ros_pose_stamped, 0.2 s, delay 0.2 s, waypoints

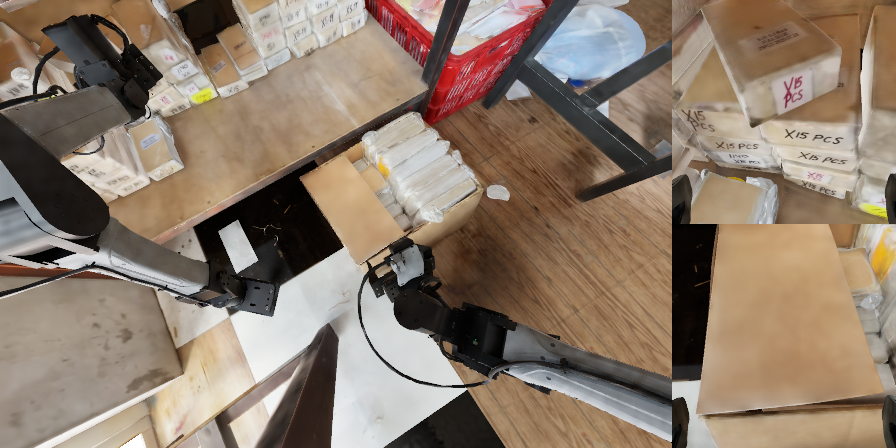R 148 -40 264, 65 50 -57, 61 -79 1, 97. L 437 633 428, 52 79 -33, 83 -56 -1, 98. Camera 68 25 777, 25 13 -96, 17 -98 -9
right_pose: {position: {x: 0.1476, y: -0.0399, z: 0.2638}, orientation: {x: -0.837, y: -0.290, z: -0.441, w: 0.146}}
right_gripper: {position: 0.0969}
left_pose: {position: {x: 0.4373, y: 0.6330, z: 0.4282}, orientation: {x: -0.722, y: -0.381, z: -0.507, w: 0.276}}
left_gripper: {position: 0.0975}

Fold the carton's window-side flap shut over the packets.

right_pose: {position: {x: 0.1475, y: -0.0394, z: 0.2645}, orientation: {x: -0.836, y: -0.291, z: -0.441, w: 0.148}}
right_gripper: {position: 0.0982}
left_pose: {position: {x: 0.4656, y: 0.6341, z: 0.4295}, orientation: {x: -0.747, y: -0.352, z: -0.508, w: 0.247}}
left_gripper: {position: 0.0173}
